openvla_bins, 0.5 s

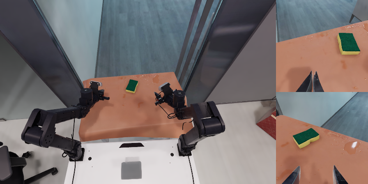R 135 -3 955, -54 -47 70, 82 -48 32, 47. L -232 -6 960, 28 -43 85, 96 19 -22, 2. Camera 935, -1 -56 -83

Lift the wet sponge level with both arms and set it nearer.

95 113 163 117 113 83 140 162 104 166 104 140 144 5
